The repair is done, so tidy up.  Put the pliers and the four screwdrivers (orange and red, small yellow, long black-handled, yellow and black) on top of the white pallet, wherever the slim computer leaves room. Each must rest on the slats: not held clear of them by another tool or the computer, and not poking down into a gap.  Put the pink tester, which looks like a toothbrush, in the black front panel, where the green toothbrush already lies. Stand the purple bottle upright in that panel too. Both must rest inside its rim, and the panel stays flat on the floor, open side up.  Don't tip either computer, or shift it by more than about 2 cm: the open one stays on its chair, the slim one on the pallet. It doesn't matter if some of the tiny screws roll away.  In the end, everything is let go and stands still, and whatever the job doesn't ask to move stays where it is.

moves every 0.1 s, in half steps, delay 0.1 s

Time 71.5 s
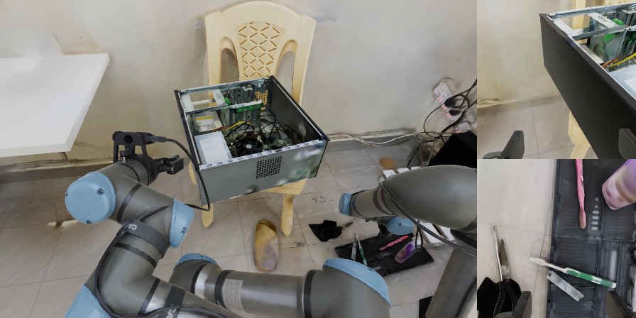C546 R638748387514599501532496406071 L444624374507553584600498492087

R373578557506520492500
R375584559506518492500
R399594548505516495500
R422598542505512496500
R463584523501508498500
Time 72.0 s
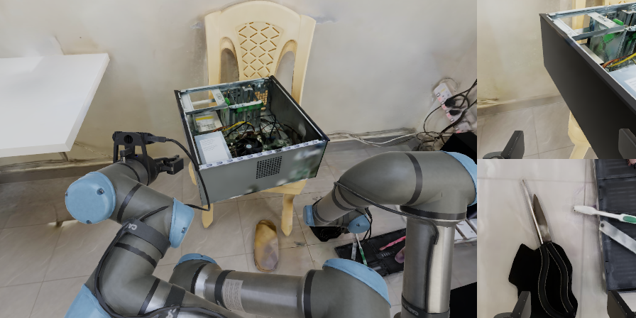C546 R611766400519598503519500402072 L444624374507553584600498492087

R485564512
R501534504
R500516500
hold
hold
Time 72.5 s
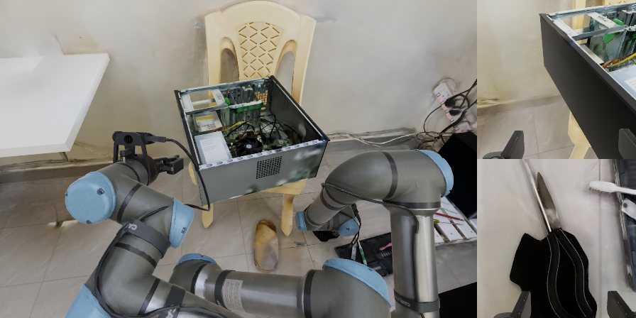C546 R608776403520598503516500401072 L444624374507553584600498492087

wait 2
R504516501
R506530500
R509548502
R511552501
R511546501
R508534500
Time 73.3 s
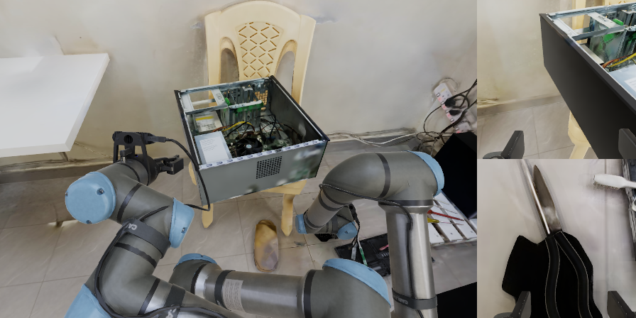C546 R609784403520598503516500401072 L444624374507553584600498492087

R504524501
R504522501
R504510501500500500460
R502500499500500500460
R502496499500500500460
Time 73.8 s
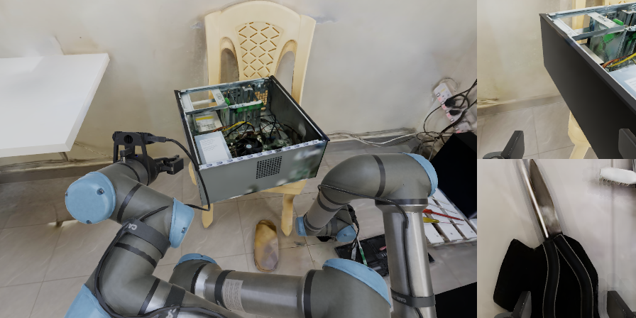C546 R610788403520598503516500401063 L444624374507553584600498492087

R500496500500500500460
R500498500500500500460
R500498500500500500460
R501482502500500500460
R501466502
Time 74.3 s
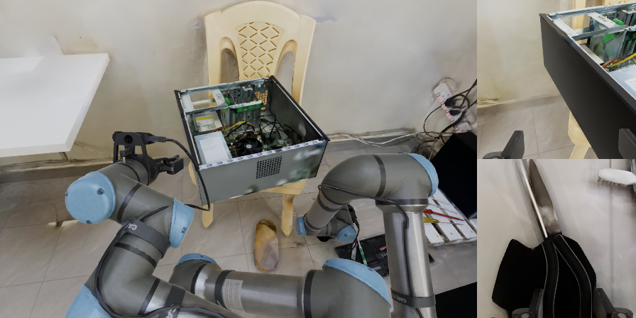C546 R610788403520598503516500401050 L444624374507553584600498492087

R509432502
R516410500502502499490
R559402496506506500490
R595410491510510499490
R634430489510514499490
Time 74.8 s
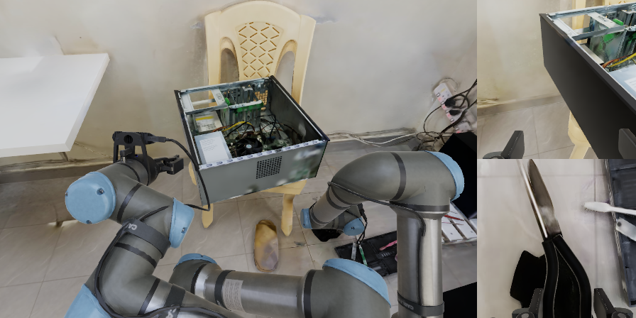C546 R616772403521598505514502401050 L444624374507553584600498492087

R641438491510516499490
R650452495509516502490
R650454497507516502490
R653458500502516501490
R654460502501516502490
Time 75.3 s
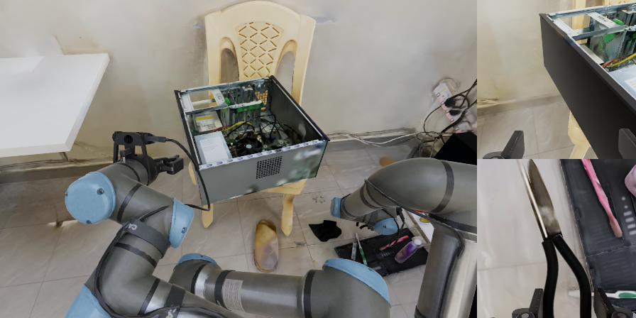C546 R649759401521597508502508400050 L444624374507553584600498492087

R654466502499516502490
R653472500499516502490
R656480495494516502490
R656484493494516502490
R655490485492518502490
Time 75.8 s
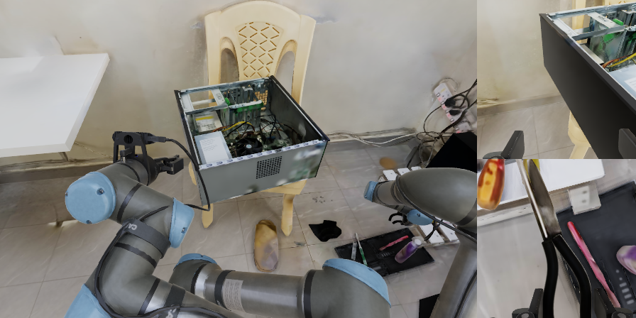C546 R684752401521598504489507401050 L444624374507553584600498492087

R656494480494518502490
R657504476494518500490
R655514475494516500490
R634534474494514500490
R614550477494512502490
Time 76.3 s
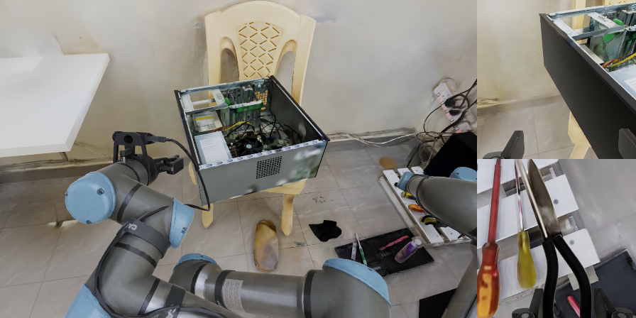C546 R719751397521598497476502403050 L444624374507553584600498492087

R568558484496508501490
R537554492
R507534496
R504516499
hold
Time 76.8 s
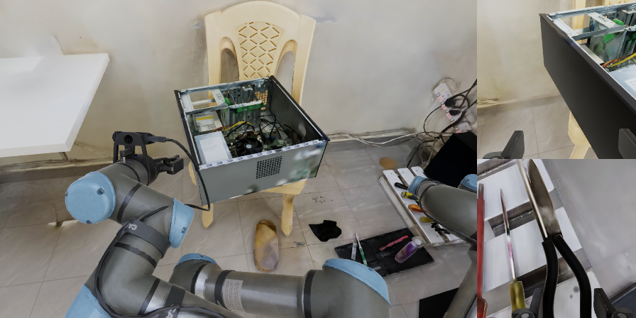C546 R731761394520598494471500404050 L444624374507553584600498492087

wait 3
R502518499
R502534499
R502546499
R500544500
R500536500
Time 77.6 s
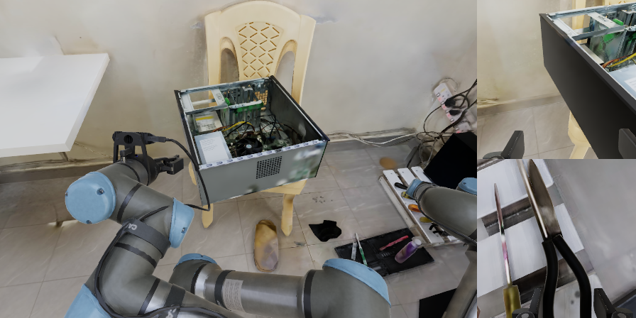C546 R731766394520598494471500404050 L444624374507553584600498492087

R500526500
R500514500
R500506500
hold
hold
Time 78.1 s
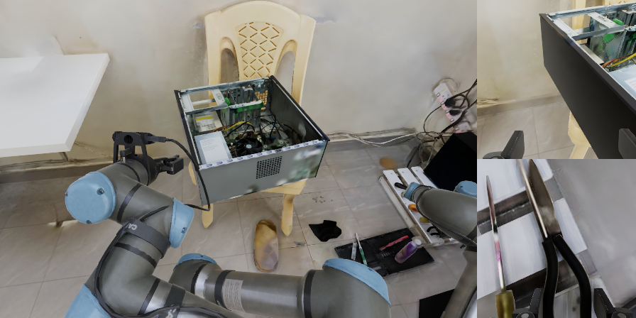C546 R731770394520598494471500404050 L444624374507553584600498492087

R500502500500500500514
R500502500500500500513
R500500500500500500513
R500500500500500500509
hold
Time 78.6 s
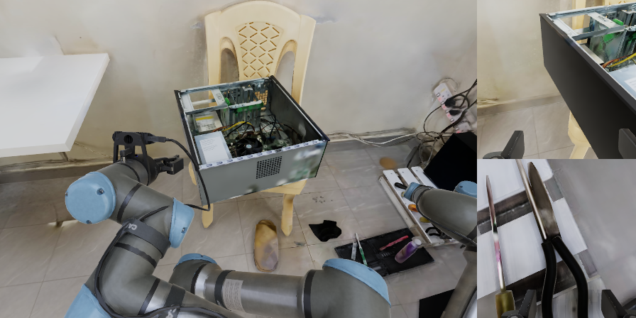C546 R731771394520598494471500404063 L444624374507553584600498492087

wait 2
R496482501
R492464502
R480422512500496500500
R472394520501494498500
R452376546500480494509
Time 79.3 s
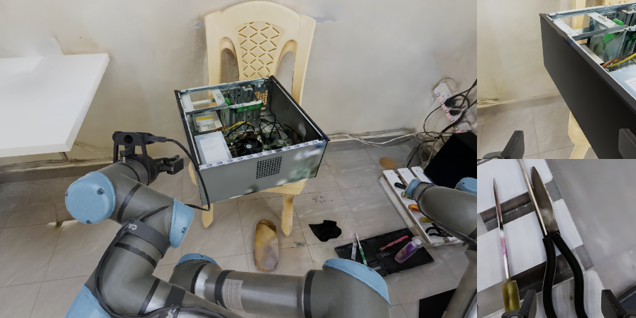C546 R729763395520598494472500404062 L444624374507553584600498492087

R441378566501470489509
R430382585501460487516
R428384586501458487508
R433396580499460488514
R439406573499464488507
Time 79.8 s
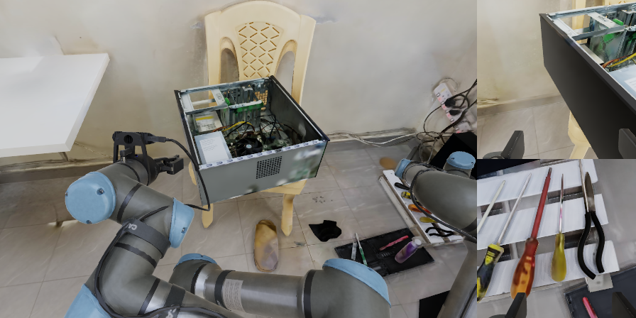C546 R715737410528596500497501400079 L444624374507553584600498492087

R456432551499476490508
R469450537500484492500
R486474518501494496500
R494486510
R500494500
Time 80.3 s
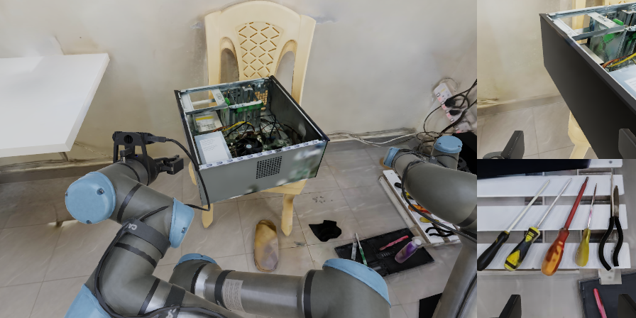C546 R707726420534594504512500401087 L444624374507553584600498492087

R500494500
R500494500
R501494502
R501494502
R501494502
R500496500
R500496500
R500496500
R500496500
R500496500
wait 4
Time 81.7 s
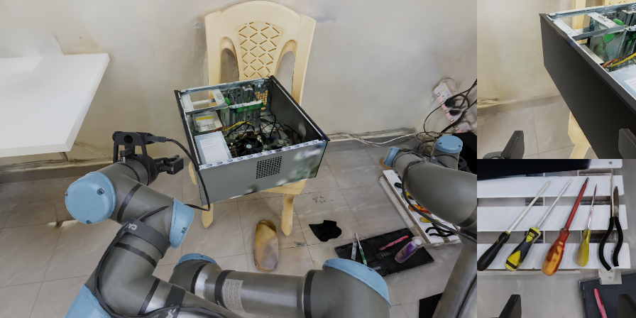C546 R707725420534594504512500401087 L444624374507553584600498492087

hold
hold
hold
hold
hold
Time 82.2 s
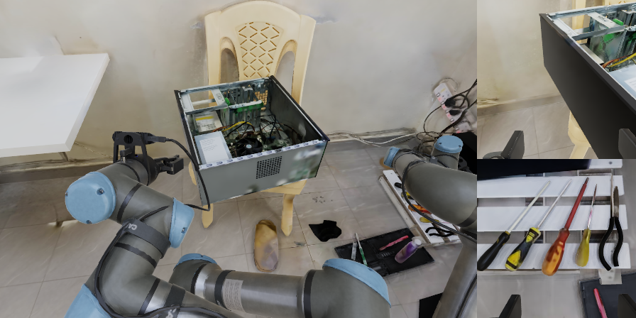C546 R707725420534594504512500401087 L444624374507553584600498492087

hold
hold
hold
hold
hold
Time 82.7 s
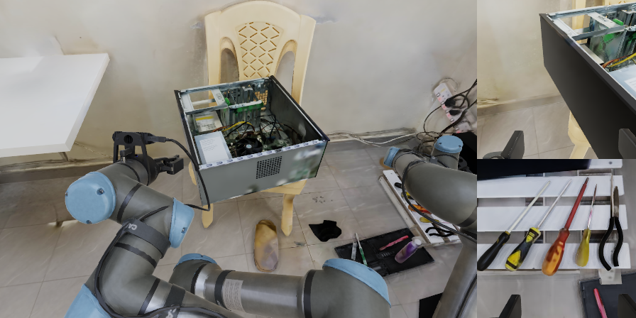C546 R707725420534594504512500401087 L444624374507553584600498492087

done
